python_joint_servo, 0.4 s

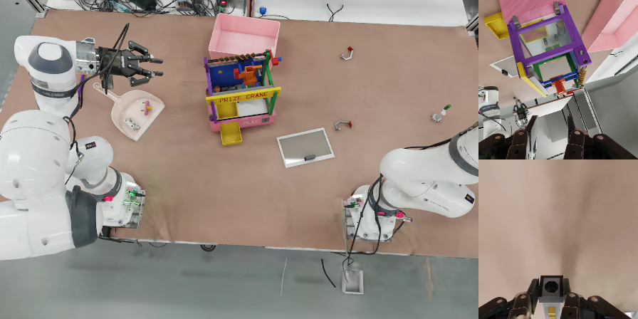R joints -35 9 -33 -145 18 124 6, 151 -816 77, -1 48 -87, -100 -4 -1, 29. L joints 27 -60 -25 -165 -87 94 -52, 331 296 402, 25 -87 -43, 95 13 30, 33. Camera -207 10 1090, 32 1 -95, 5 -100 1
right.servo_j([-0.615, 0.155, -0.576, -2.535, 0.317, 2.159, 0.099])
right.gripper.move(0.029)
left.servo_j([0.464, -1.044, -0.445, -2.883, -1.513, 1.638, -0.904])
left.gripper.move(0.033)

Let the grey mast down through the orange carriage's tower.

right.servo_j([-0.608, 0.133, -0.575, -2.550, 0.302, 2.157, 0.097])
right.gripper.move(0.000)
left.gripper.move(0.034)
